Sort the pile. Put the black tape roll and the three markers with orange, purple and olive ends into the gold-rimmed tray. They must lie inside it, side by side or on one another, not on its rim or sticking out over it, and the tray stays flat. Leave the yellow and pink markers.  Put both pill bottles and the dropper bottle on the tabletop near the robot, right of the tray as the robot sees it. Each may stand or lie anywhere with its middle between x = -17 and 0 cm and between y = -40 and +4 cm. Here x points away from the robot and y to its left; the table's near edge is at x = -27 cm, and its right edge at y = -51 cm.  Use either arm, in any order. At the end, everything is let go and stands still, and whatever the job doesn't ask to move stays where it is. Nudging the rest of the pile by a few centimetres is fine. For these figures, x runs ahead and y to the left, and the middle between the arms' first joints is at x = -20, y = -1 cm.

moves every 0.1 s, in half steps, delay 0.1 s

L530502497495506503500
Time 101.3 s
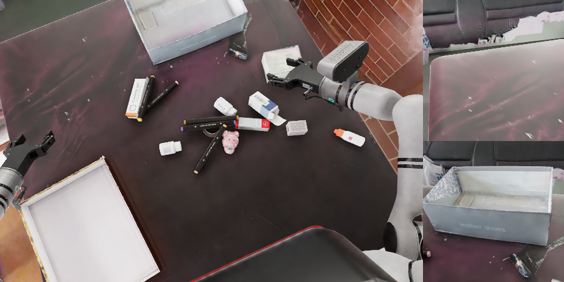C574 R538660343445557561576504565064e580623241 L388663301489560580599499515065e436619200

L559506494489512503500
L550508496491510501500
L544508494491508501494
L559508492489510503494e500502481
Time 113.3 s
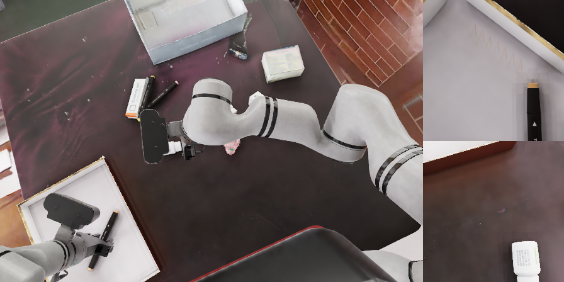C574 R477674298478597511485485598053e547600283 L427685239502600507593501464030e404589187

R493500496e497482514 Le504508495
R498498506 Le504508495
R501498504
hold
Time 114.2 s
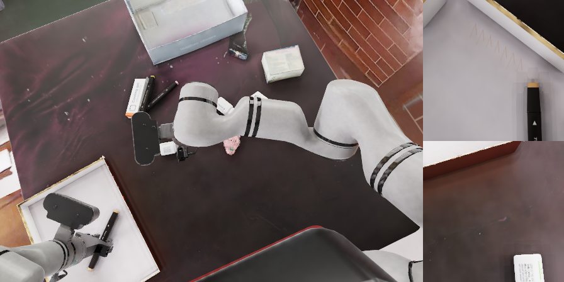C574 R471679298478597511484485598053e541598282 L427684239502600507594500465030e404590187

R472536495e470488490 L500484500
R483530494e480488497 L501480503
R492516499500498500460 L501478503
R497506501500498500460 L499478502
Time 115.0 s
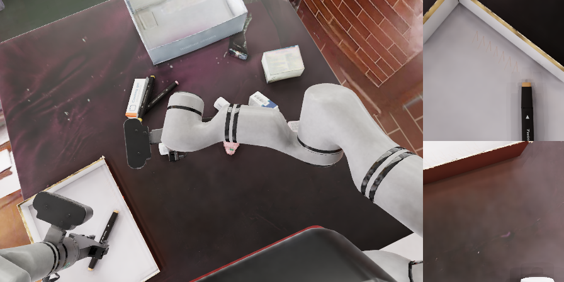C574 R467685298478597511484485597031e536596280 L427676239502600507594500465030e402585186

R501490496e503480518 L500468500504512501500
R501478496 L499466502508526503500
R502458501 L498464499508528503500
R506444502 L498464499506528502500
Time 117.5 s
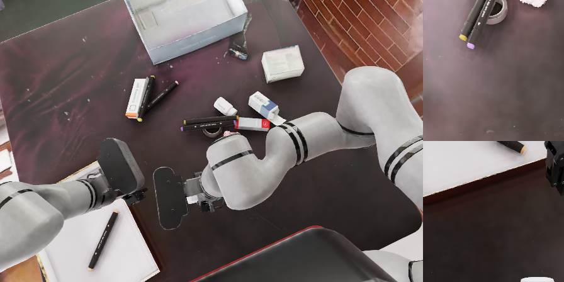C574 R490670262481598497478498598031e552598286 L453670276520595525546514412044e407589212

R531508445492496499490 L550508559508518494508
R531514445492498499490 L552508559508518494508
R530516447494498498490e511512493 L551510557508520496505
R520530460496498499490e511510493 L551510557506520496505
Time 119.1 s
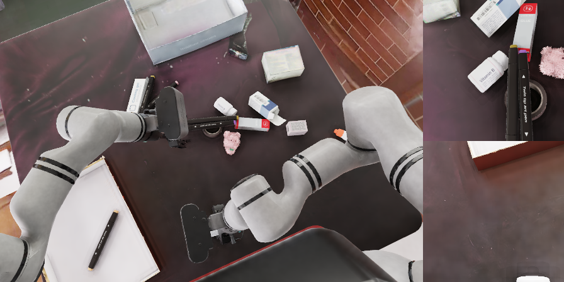C574 R499685247483598489474507596046e558604283 L478676309537589528513525404059e431593238

R497502503 L515500511
L517502512503504499500
L514502509
L509500503
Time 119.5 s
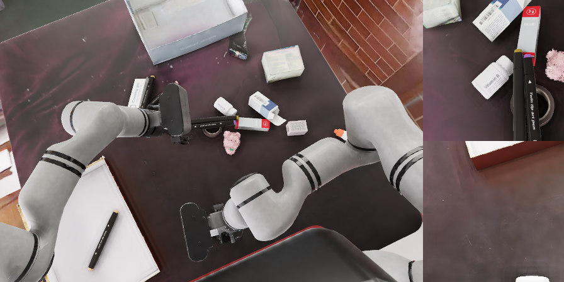C574 R499685247483598489475507597046e558604283 L480677312538588528512525404059e434593239

L506498500
L504498501
L504500501
L504500499
L504500499
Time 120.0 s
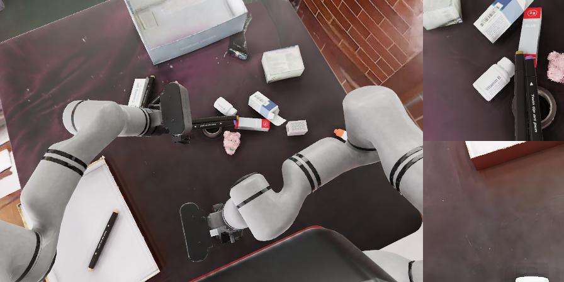C574 R499685247483598489475506597046e558603283 L480677312538588528511526404059e435592240

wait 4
R501496498 L507510504497498509500
R500492500 L515520507494498519500
R502488501 L520526509497502514500
R504486501 L520528509
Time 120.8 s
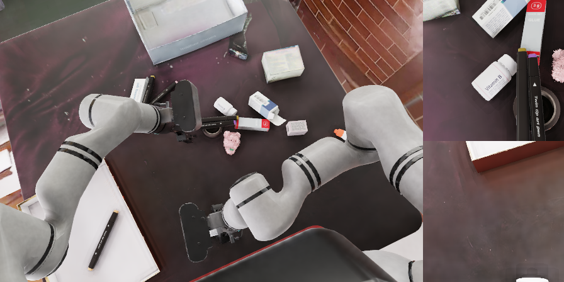C574 R498684247483598489474507596046e557603283 L483680313531591526510524404059e440591243

R504484501 L509526505
R502484501 L511518504
R502482501 L508510503500500500460
R502480501 L504504501500500500460
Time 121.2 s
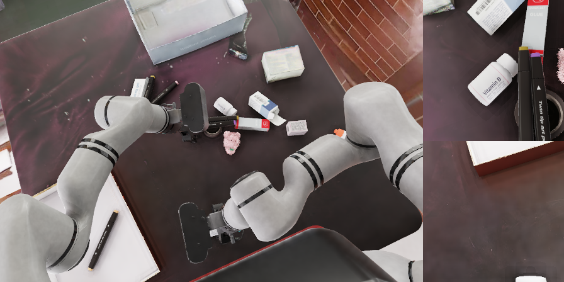C574 R499680247483598489475507596046e557602284 L485684314530592526510524403048e446592244

R501476503e494482513 L501500503500500500460
R503476503e493480515 L500500500500500500472
R503474503 L501498498500500500474
R503472503 L498500499500500500475
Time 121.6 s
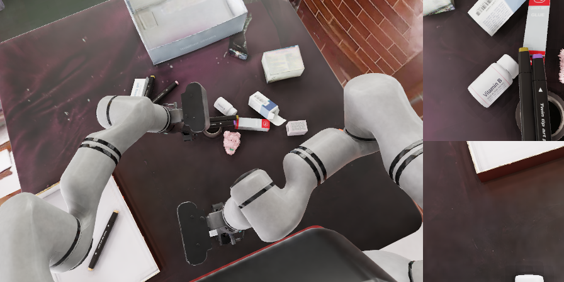C574 R499675247483598489475507596046e555599286 L486684314531591526510524404027e446592245

R501470503 L494502500500500500475
R501468503 L496500501
R504466501 L498482499
R504466501 L495464496
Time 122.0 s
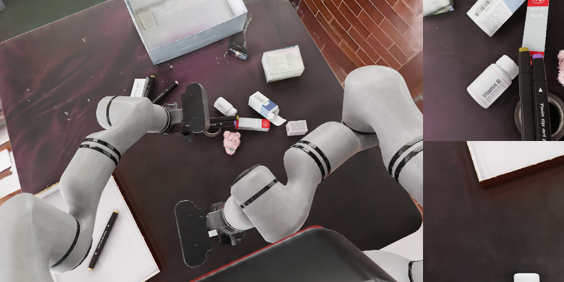C574 R498668247483598489475507597046e554596288 L485683314531591526511524403027e445591245

R503474503 L491460497e465474503
R501482503 L486470497e472476503
R504488501 L492472504
R502490501 L497476501
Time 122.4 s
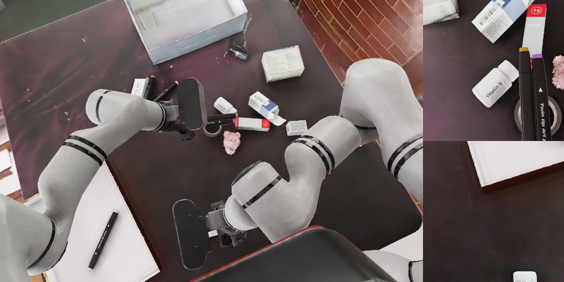C574 R498664247483598489474507596046e552594289 L484676313531592526511524403027e439588244

R503492503 L498480499
R501492503 L497484501
R504494501 L496486501
R502494501 L498484499
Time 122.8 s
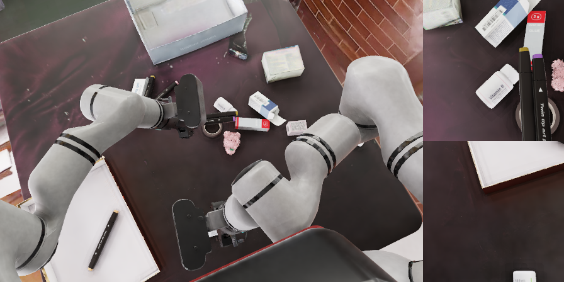C574 R498662247483598489474507596046e552594289 L483673313531591526511524403027e437587244

R501494503 L498486499
R501496503 L497492501
R504500501 L497496501
hold
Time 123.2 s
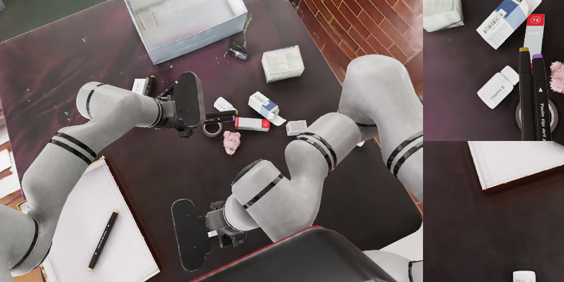C574 R498662247483598489474507596046e552593289 L483671313531591526510524403027e435586244

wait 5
R504500520502508501500 L476500484497500501490
R506500538502514501500 L452500467
R504500531502512501500 L453504471
R504502531500512500500 L451506471497494501490
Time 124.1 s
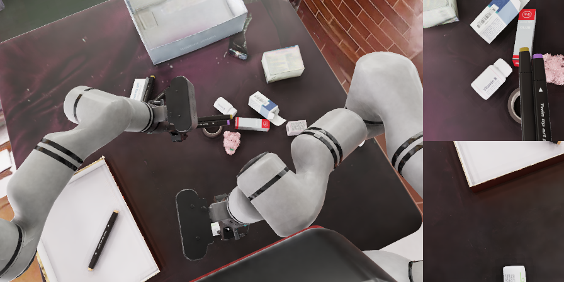C574 R500662252483598491481505598046e555593290 L477671309530592525510523403026e430586241

R506502538500514500500 L447502463496494501490
R508502547503518499500 L432504458493494502490
R504500531500512500500 L453504471
R504500533500512500500 L457502471496498499490
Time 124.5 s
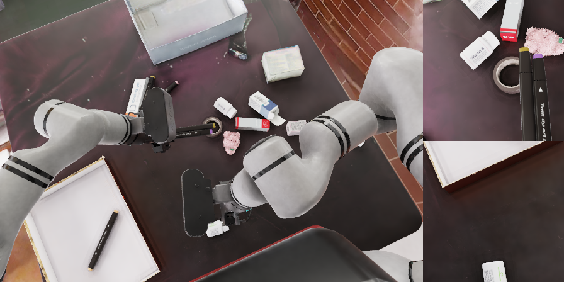C574 R501662259482598494490505599046e560592291 L467671302529593523513520403026e422586235

R506502540500516500500 L449500462496498499490
R508502547502518501500 L434502457494494500490
R506502532502510501500 L457502471496496501490
R506502534500512500500 L459500472496494499490e479506470
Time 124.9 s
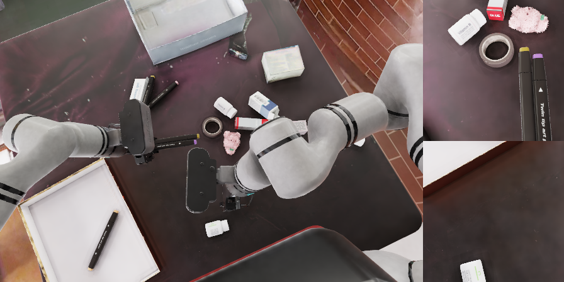C574 R503662267482598496500504600046e564591292 L457671295528594521515518403026e415585228

R506500540500516500500 L451500465e475506462
R507502549503518499500 L432506456495494503490
R504502531500512500500 L456502468496496501490
R504500531500512500500 L461500472496496499490
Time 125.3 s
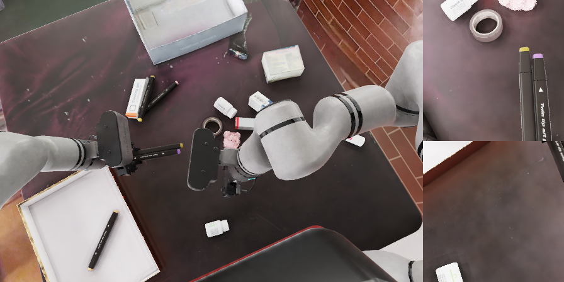C574 R504663275482598499510503599046e568590293 L447671288528594520517515403026e410585222

R506500540500514500500 L451500465494496498490
R507502549502518501500e516506497 L437502456494494500490
R506502532502512501500e510508495 L459500472496494501490
R507502530501512498500 L460500470
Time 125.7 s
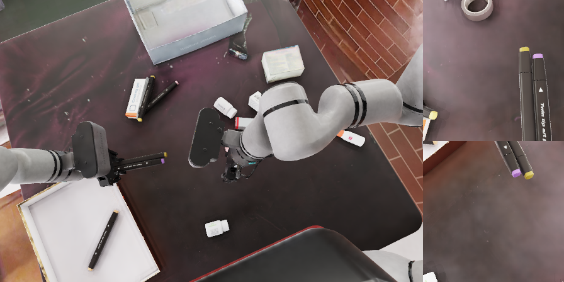C574 R505663283482598502520502598046e571590293 L437671281527595517520512403026e407584216

R506502538500514500500 L453500465496498499490
R509502549502518501500 L435504455494492500490
R506502532500512500500 L457500471496494499490
R504500533500512500500 L458500469496496499490
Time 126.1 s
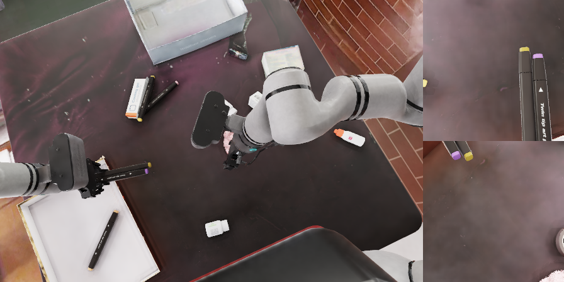C574 R507663290483598504530501595046e572590293 L428671274527595515521510403026e404582210

R504500539500514500500 L451500465496496501490
R508502547503516499500 L437502456494492500490e493502470
R504502531502512501500 L459500472496494499490e496506480
R504502533502512501500 L458504467496496501490
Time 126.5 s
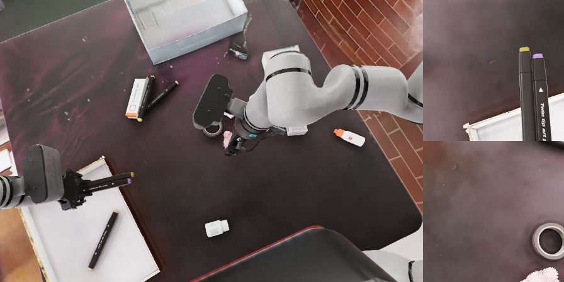C574 R508664297484598507538500592046e573589293 L418671268527595514524507403026e402581206

R505504542500516500500 L449504462496496501490
R507506549502518501500 L437504456494492500490
R503504530502510501500 L461502472496496499490
R504510531502512501500 L468520477496496499490
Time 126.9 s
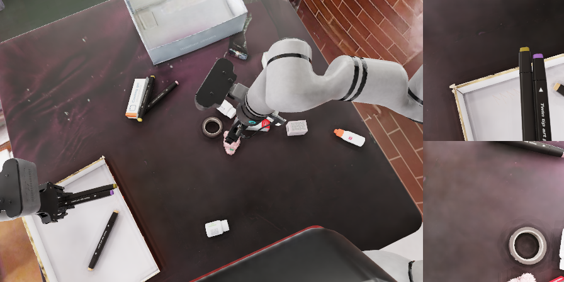C574 R509665305485598509548499588046e574589293 L408672261526596511525504403026e401581203

R506518540502516501500 L465540473496496499490
R507522542500518500500 L465546472496494501490
R501514522500510500500 L483530482
R498516518500508500500 L498526493
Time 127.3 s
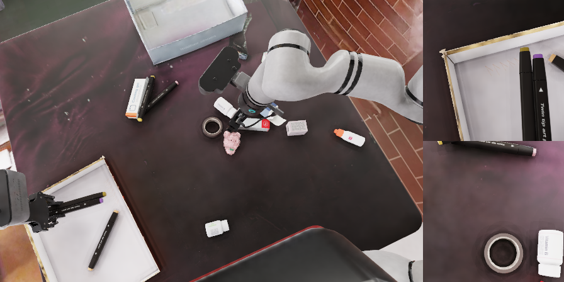C574 R511668313487598512557498582046e574590292 L401678256525596510528503404026e402584204

R497524520499512502500 L503532499
R501524522502512501500e493520489 L503532497
R499520515500510500500 L503526499
R499514508500506500500 L504518501
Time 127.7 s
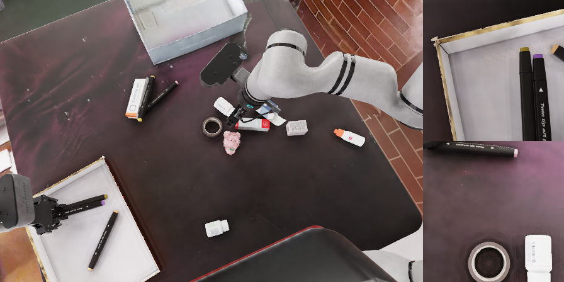C574 R512672317488598513563498578046e573592292 L401683256526596510528503404026e404586205

R497512508 L504510501499500497517
R496512507499502502500 L504504501501502498517
R500514506 L506502502500500500514
R500514506 L504502501
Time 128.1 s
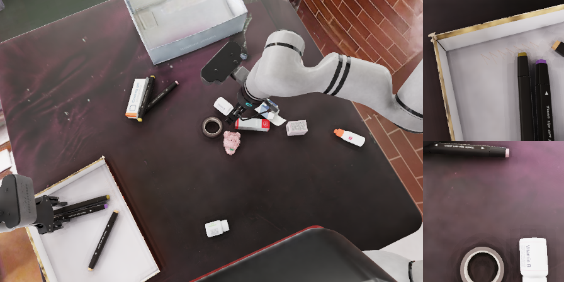C574 R512674319487598514565498576046e572593291 L401684256526596510528502404041e404587206

R498514506500502500500 L501504498
R499512504 L499504497
R497506501
R496502499
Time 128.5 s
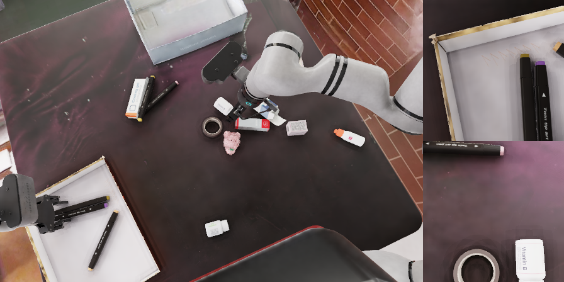C574 R512676320488598514565497576046e571593291 L401685256526596510528502404041e404587206

R496502499
R496502499
R496500499
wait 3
R485506512 L500498500
R471512524 L500496500
R458514530 L500492500
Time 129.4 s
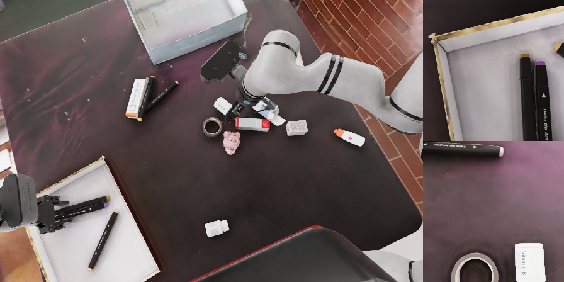C574 R510678323488598514565497576046e568593291 L401685256526596510528502404041e404587206

R453516533502502501500 L498490499
R461522527 L499488497
R468528519 L499486497
R482526509 L497484497
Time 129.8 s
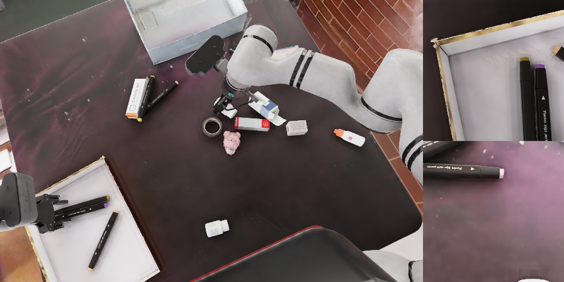C574 R503683329489598515566496575046e559593291 L401683256526596510528502404041e404586205

R489520503 L498482499
R494512500499500502460 L500478500
R498504499499500502460 L498476499
R498500499500500500466 L496476499
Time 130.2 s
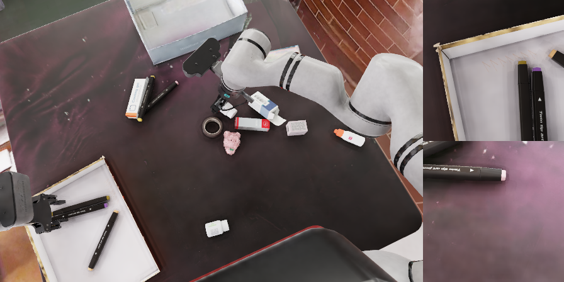C574 R502685330488598515566496575033e555593290 L401679256526596509528502404041e403584204

R500500500498500499468 L498474499
R500500500498500499468 L500472500
R500500500500502500468 L498470499
R501488498 L498466499501488498500
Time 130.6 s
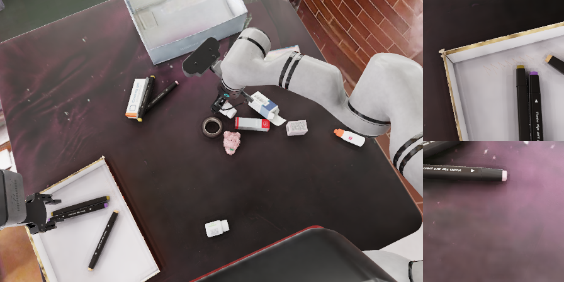C574 R501685330488598515566497575033e555593290 L401674256526596509528502404041e401581201

R501476498 L498464499503474497500
R506460502 L497464497503470497500
R508446503 L495464496503472497500
R506438502 L496460499503472497500
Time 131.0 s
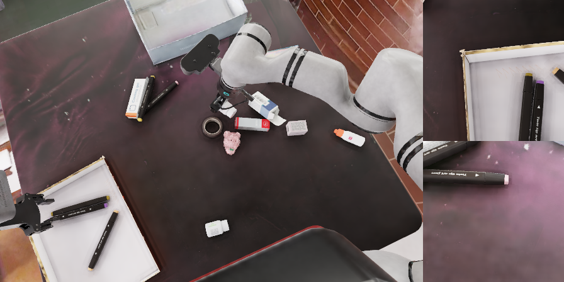C574 R501678328488598514566497575033e557591292 L402667256526595516546502411041e399578196

R508434503 L496460499503470499500
R503458505 L494476498500484500500
R502484507 L495490496
R503498503 L499496497
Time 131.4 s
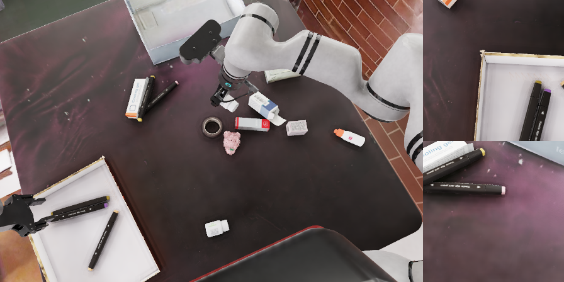C574 R502670328488598515566497575033e560588294 L401662256524595520557502418041e398575191

R503498503
R501498503
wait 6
R525500483499498502490 L525506515503494499500
R549500466497496501490 L547510529503490499500
R546504475 L535510520
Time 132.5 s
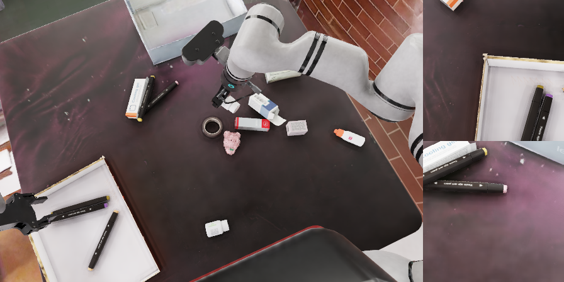C574 R506669325487598514565498576033e565589293 L406662259524595522561503421042e398575191

R544504477498498499490 L536510518500494500500
R549500466499494504490 L549512529500488500500
R566504459497494501490 L564514536503492499500
R544504477 L537508523
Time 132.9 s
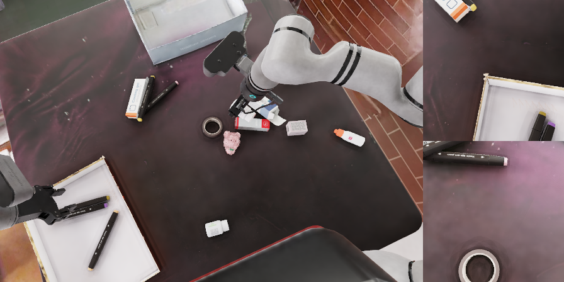C574 R516669319485598512562499579033e576591291 L415664264523595523567502426042e399577193

R540502475497496501490 L539508523501496498496
R550500464497494503490 L549512531501490498500
R565502458496494501490 L566512537503492499500
R539502477 L539508523
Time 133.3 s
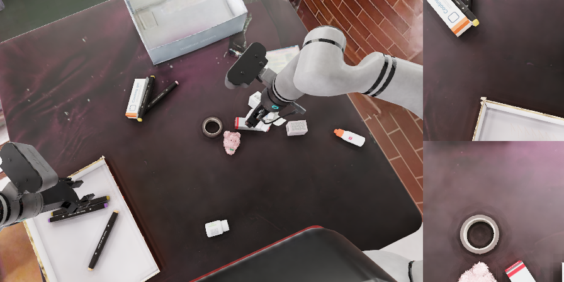C574 R525670312484598509558502581033e588591288 L424666269522594525572502431038e400580197

R539502477497496501490 L539508523502496501500e511524518
R547500465497492503490 L549512529502490501500e515530526
R565502456497494501490e565506456 L570512538503492497500
R538500475e538508468 L542508525
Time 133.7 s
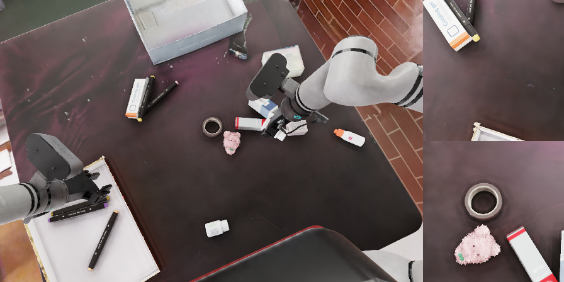C574 R534669305482598507554504584033e598591283 L433668275521594528577502436038e402584201

R541504473497498501490 L540508524502496501500
R549500466497494503490 L551512530500490500500
R565502456496494501490 L568510535503492499500
R540500475 L543506523
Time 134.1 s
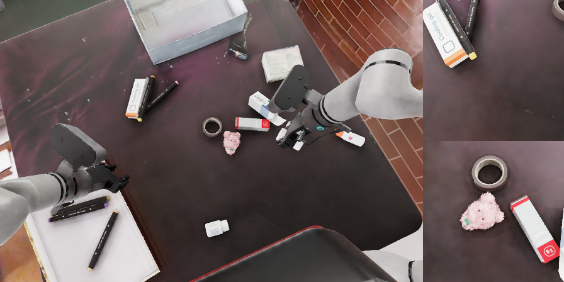C574 R544670299481598504551506586033e607590275 L442670280519594530581502442038e406588207

R538500475497498501490 L543508523501496498494
R546498465499494504490 L551512530501490498494
R563502456496494501490 L566512535503492499500
R540502475 L542508520
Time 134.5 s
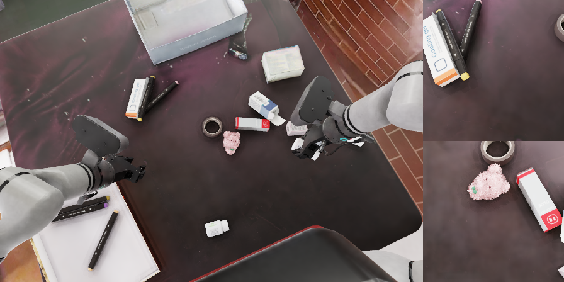C574 R553670292480598502547508588033e616587267 L452671286518593532585501447033e410592214

R538504475497498501490 L541508522500496500500
R546504465499494504490 L549512529500490500500
R564506454496494501490 L568512535503492499500e550532540
R538502475 L542508520e535524522
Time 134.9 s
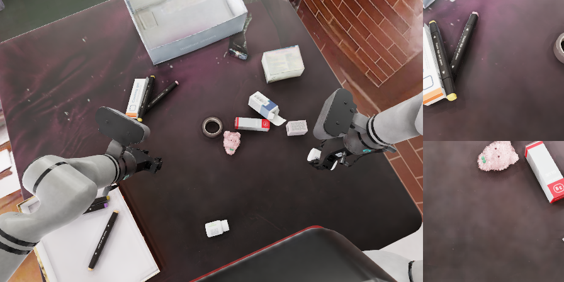C574 R562670286479598499543510590033e622583258 L461673291516593533588502453033e416596220

R527524482497500501490e508508463 L544508521501494498500
R525544481499496504490e504520457 L552510532500488500500
R533554471497498503490 L570510536503490499500
R514544484 L567510533503492499494
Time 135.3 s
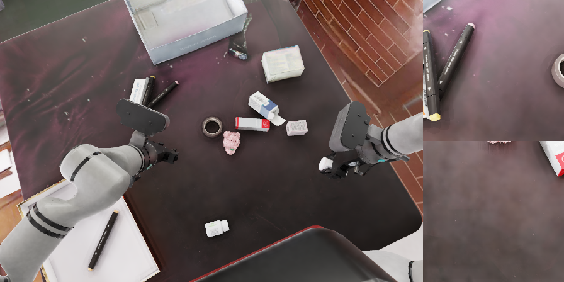C574 R569677282478597497540512591033e624584250 L470675297515593535592501460033e425599227

R502534494 L558512530501492498494
R494526500 L551508525501494498500
R496522499 L542506520502496501500
R496514501 L529504514
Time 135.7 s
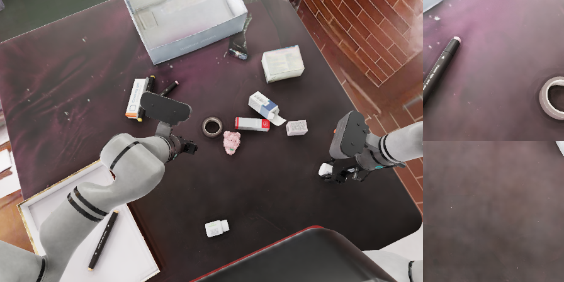C574 R570683281478597497541512591033e623586248 L479677302513592536594500466028e433601232

R496508501500500500517 L526502511500498500500
R496504501500500500517 L520504511
R496502499500500500515 L521502511
L518502510
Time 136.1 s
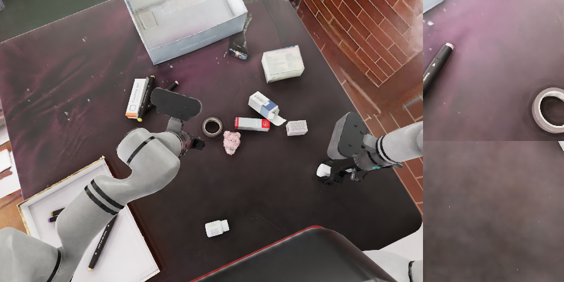C574 R570684281478597497541512591048e623587248 L483678304512593536594500467028e437601235

R496502499 L518502508503498499500e504486514
R496502499 L516502508e503484516
L511502510
L506502508
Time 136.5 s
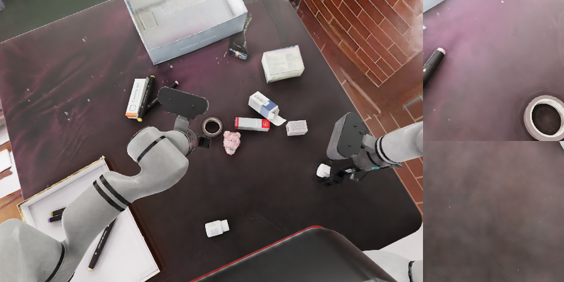C574 R569684281478597497541512591049e623588248 L486678305512592537595500468028e439599237

L508502501
L506500500
hold
hold
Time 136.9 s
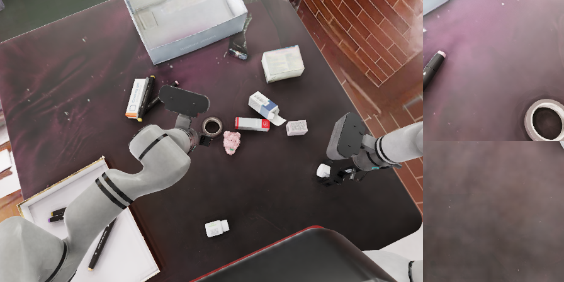C574 R569684281478597497540512591049e623587248 L487678306513592537595500468028e441599238

hold
R500496500 L510506520
R500492500 L516512541
R500488500 L521520543
R502486501 L522532535
R502484501 L518532521
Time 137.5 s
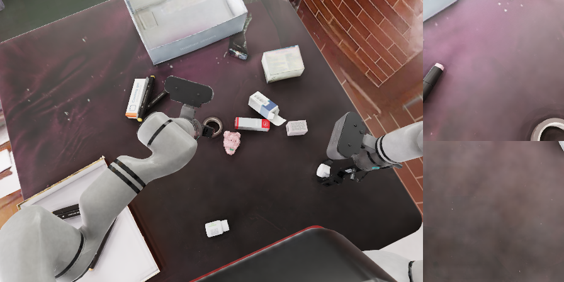C574 R569683281478597497540512591049e623587248 L488683314512592537595501468028e447597241

R504482501 L515524513e525488513
R504478501 L507516504500500500473e511486512
R504478499 L503504505500500500473
R504476499 L497502503500500500485
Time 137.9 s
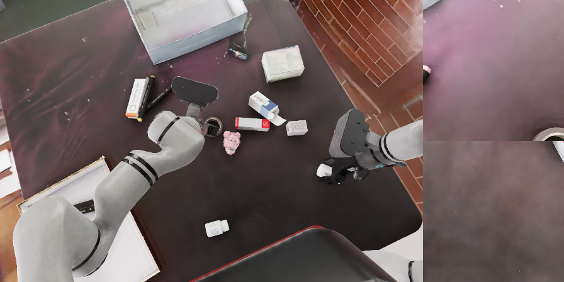C574 R569679281477597497540512591049e624584249 L491687315513592537595500468008e451596243

R504474499 L497502501500500500494
R504472501 L497502501500500500493
R504472499 L497502501500500500493
R506470500502502488500 L499490497e487484508
